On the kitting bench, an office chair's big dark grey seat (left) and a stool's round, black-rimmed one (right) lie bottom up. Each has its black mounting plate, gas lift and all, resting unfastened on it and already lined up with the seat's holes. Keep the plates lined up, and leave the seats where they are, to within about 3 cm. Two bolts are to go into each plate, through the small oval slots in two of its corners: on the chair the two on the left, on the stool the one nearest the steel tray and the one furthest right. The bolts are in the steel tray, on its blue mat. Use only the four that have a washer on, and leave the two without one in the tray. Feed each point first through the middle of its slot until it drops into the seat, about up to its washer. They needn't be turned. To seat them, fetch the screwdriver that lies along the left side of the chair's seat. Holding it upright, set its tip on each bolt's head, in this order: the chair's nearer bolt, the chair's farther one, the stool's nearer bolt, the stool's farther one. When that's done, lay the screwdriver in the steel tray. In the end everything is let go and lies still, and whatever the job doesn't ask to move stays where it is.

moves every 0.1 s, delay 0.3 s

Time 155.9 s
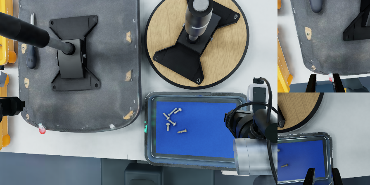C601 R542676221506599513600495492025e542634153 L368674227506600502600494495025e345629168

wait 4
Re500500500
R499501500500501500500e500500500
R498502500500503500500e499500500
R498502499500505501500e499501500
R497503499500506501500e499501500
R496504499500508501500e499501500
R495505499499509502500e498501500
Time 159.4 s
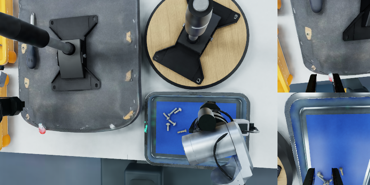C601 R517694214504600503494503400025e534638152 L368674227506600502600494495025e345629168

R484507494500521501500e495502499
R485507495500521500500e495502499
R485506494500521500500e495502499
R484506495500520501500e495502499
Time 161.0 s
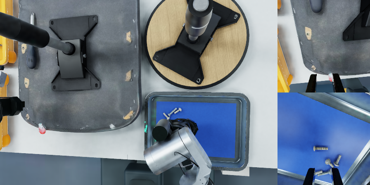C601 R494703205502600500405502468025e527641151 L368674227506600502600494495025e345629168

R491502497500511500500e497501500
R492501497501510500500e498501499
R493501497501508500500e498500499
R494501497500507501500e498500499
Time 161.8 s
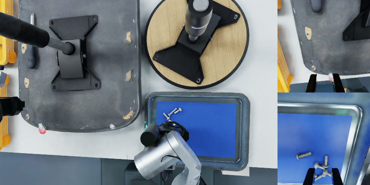C601 R487704203501600500400501498025e525642150 L368674227506600502600494495025e345629168

Re499500500
hold
hold
hold
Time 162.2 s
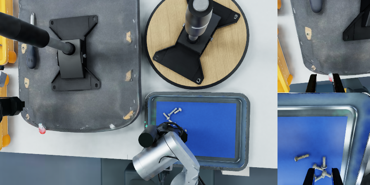C601 R486704202500600500400500502025e525642150 L368674227506600502600494495025e345629168

hold
R499508500500501500500e499500499
R499524498e498500499
R500528496499501500500e499500498
R501515496e499500499
R500503499
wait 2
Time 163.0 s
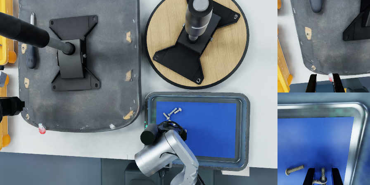C601 R486712202500600500400500503025e524642150 L368674227506600502600494495025e345629168

hold
R500500500500500500475
R500500500500500500475
R500500500500500500489
hold
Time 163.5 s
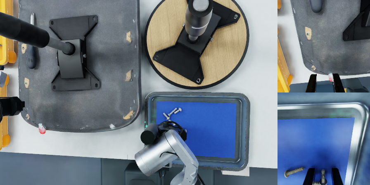C601 R486712202500600500400500503012e524642150 L368674227506600502600494495025e345629168

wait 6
R500493501e500500499
R500478500e501499499
R499474500e502499499
R500486501e501499500
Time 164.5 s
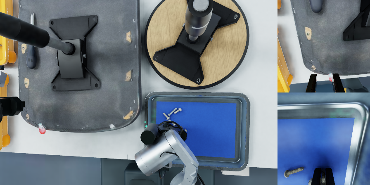C601 R486712202500600500400500503004e524642150 L368674227506600502600494495025e345629168

R501497501
hold
hold
hold
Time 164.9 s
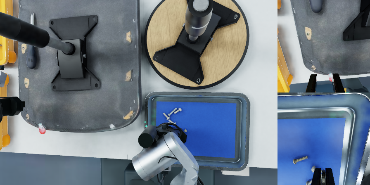C601 R486705202500600500400500503004e524642150 L368674227506600502600494495025e345629168

R499500501501499501497e501499500
R496500503501494503497e505499502
R492499505502488506497e511498505
R488498509504482509497e516496508
R484496511506478512497e520495509
R481493512507475514497e523493512
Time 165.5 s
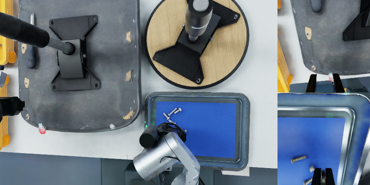C601 R484705203495600501400495494004e527641151 L368674227506600502600494495025e345629168

R481489511508473515497e526491514
R480485511510472516497e528489515
R480481511511473517497e528486516
R481477511512474517497e528485517
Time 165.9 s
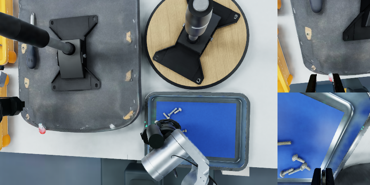C601 R477703206477597504409480463004e534639154 L368674227506600502600494495025e345629168

R484473511514476517497e528483518
R486471511514479516497e526481517
R489470511513482515497e523481517
R491470512514485514497e521481516
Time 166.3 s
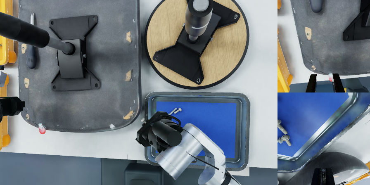C601 R469694210451587505438470427004e545633161 L368674227506600502600494495025e345629168

R494472512513489511497e518482514
R495475511511491509497e514484512
R496478510509493508497e511486511
R499484509507496506497e509489508
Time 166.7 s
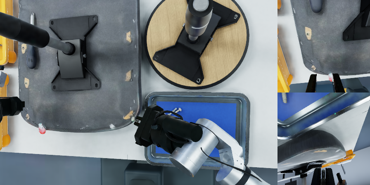C601 R464681215431572507467477408004e555625168 L368674227506600502600494495025e345629168

R500491506505498503497e505493504
R500497503e502498502
R499498501
hold
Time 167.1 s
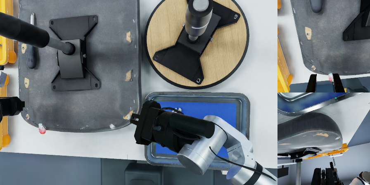C601 R463674218425565509476485404004e559621171 L368674227506600502600494495025e345629168

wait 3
L504501501500502499500e500501501
L514502504501507496500e502502504
L528504508502514492500e503504509
L542505511503520489500e506506514
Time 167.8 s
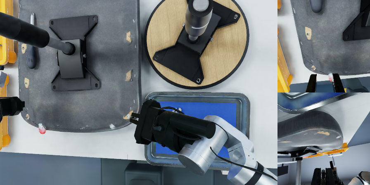C601 R463674218425565509476485404004e559620171 L369675227506600502600494494025e346629168

L554504512505525487500e508507518
L563502511506530484500e510507521
L570499509507533482500e511508524
L574495505509534482500e513507526
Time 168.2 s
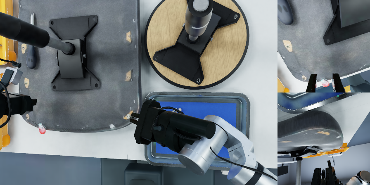C601 R462674218424565509476485404004e559620171 L382676230519598503594482471025e347631172

L576492500510535481500e513506526
L574490495510535481500e514505527
L570488491511534481500e515503527
L565486486511531482500e514502525
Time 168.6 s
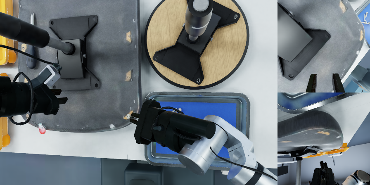C601 R462674218424565509476485404004e559620171 L411675233544590498562468428025e352634181

L558486484510528484500e514501524
L550487483509525485500e514500522
L542488483508521487500e512499519
L532491485507517489500e509499515
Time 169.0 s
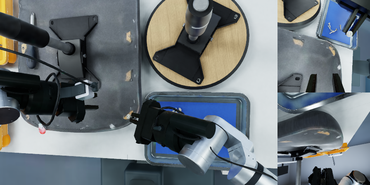C601 R462674218424565509476485404004e559620171 L439670229563577486513472405025e357635191

L523493488505513492500e507499511
L513496493502507496500e505499507
L506498497e502500503
hold
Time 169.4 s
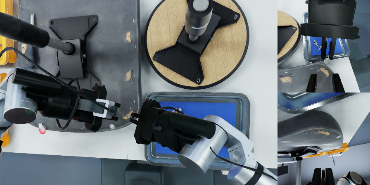C601 R462674218424565509476485404004e559620171 L454666222570567475481483403025e361635198

hold
hold
hold
L505504498e504503499
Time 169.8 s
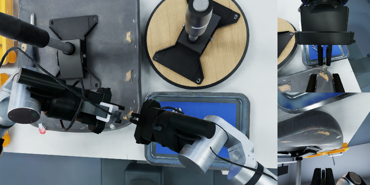C601 R462674218424565509476485404004e559620171 L457665221570566472477485404025e363635200

L514512494e511508496
L516515492e512509496
L509508494e506505497
L502502499
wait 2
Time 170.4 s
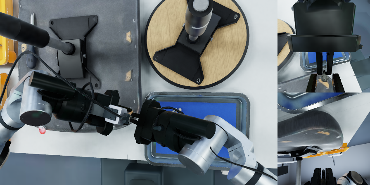C601 R462674218424565509476485404004e559620171 L461669219571565472476485404025e366637199

hold
L500501500500500500476
L500501500500500500476
L499500500500500500488
L499500500500500500488
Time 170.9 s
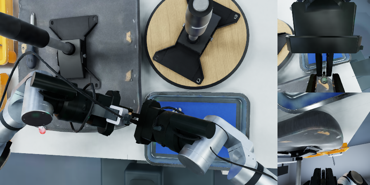C601 R462674218424565509476485404004e559620171 L462669219571565472476485404019e366637199

L500500500500500500488
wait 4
R500500500500500500521
R500500500500500500521
R500500500500500500515
hold
hold
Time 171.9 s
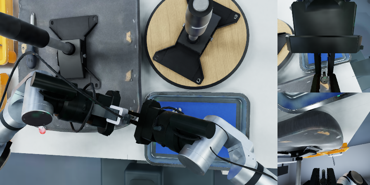C601 R462674218425565509476485404016e559620171 L462669219570565472476485404013e366637199

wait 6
L492504505500497501490e494498497
L471512518498489504490e480494491
L441523533496480508490e463486482
L413528541495474512490e451476475
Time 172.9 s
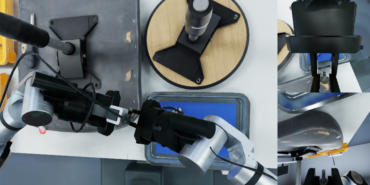C601 R462674218425565509476485404024e559620171 L461670219571565473477485404013e365637198

L392527542496470515490e446466471
L382519539499470517490e447457470
L383509531501474517490e454452473
L396498524502479516490e464453479
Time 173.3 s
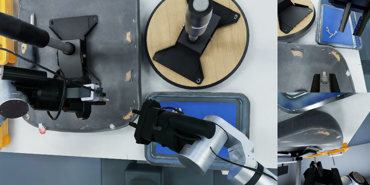C601 R462674218425565509476485404024e559620171 L435678234568573491509480402013e351630191

L420493517502485513490e475460486
L453493509502492508490e486475492
L481497502501497503490e495490496
L496499499
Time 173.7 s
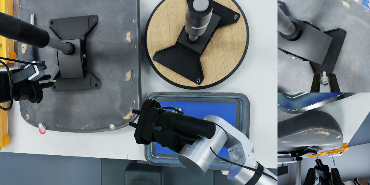C601 R462674218425565509476485404024e559620171 L391680246549586513545488412013e334613182

L500500499
hold
hold
L499501503500499500490e501502502
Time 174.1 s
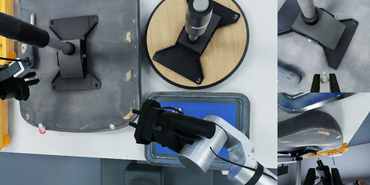C601 R462674218425565509476485404024e559620171 L382679248544588517550492414013e331608180

L495502513501496501490e503506505
L489504527502493502490e507511511
L484506538502491503490e511516517
L482508546502489503490e515519523
L484509551502487503490e519520528
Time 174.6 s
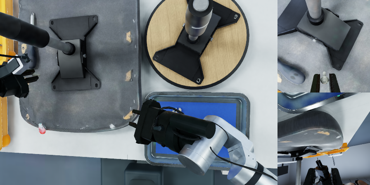C601 R462674218425565509476485404024e559620171 L380680252542589519553493416013e332609181

L487510552501486503490e524520533
L493510551499486503490e528518537
L499510548497487502490e532514541
L507509544496488502490e536510543
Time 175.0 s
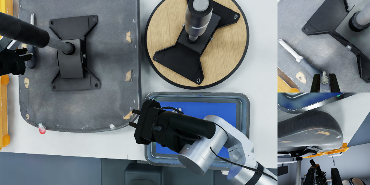C601 R462674218425565509476485404024e559620171 L372683270533590528568498426013e339616191

L515508538495490502490e538505542
L522507531493492502490e540500541
L525504525493493503490e540495538
L527501519493495503490e537492533
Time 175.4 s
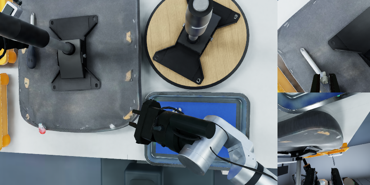C601 R462674218425565509476485404024e559620171 L372689290523593528582498442013e354621208

L526500514493497503490e534489528
L523498509494498503490e529489523
L518497506496499503490e522491516
L511498503497500502490e513494509
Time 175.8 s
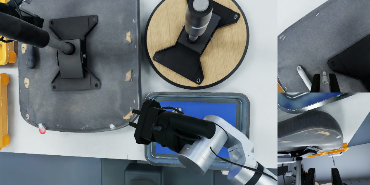C601 R462674218425565509476485404024e559620171 L380691298517596521586496449013e367620221

L505499501e506497504
hold
hold
hold
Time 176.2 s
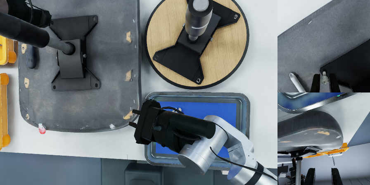C601 R462674218425565509476485404024e559620171 L386690300514598516587496451013e375617227

hold
L499505497e499504497
L498516492e497510492
L498520490e497511491
L499512493e498507494
L500503498
